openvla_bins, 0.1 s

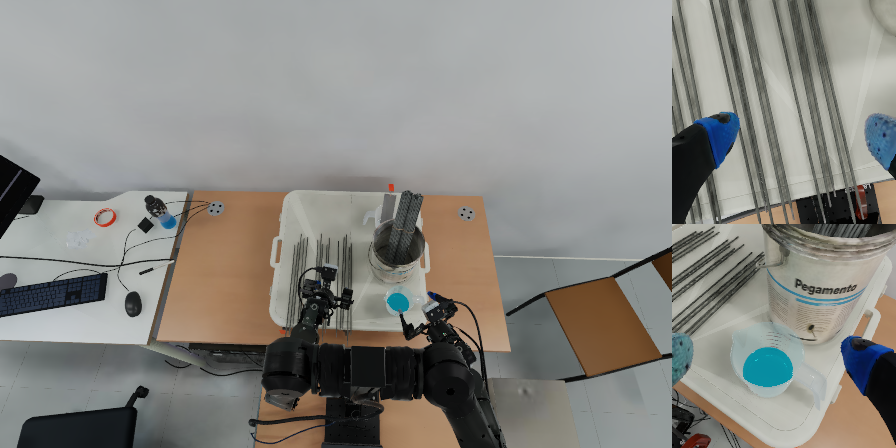R 230 229 1060, -41 -53 74, 87 -47 15, 93. L -11 201 1160, 22 -14 97, 96 21 -18, 80. Camera 1240, -1 -47 -88

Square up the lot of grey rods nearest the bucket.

128 128 128 128 128 128 255 133 126 138 118 121 123 213
